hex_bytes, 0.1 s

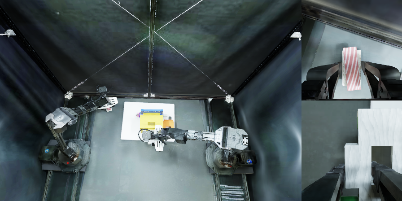R 38 1173 260, -41 91 0, 0 0 100, 25. L -275 1237 529, -9 94 33, 95 -1 30, 36. Camera 1254, 2 91 42, 100 -3 0

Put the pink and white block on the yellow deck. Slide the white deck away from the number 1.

8008008007F67F5801FFF7FC8087FA800800800FFF
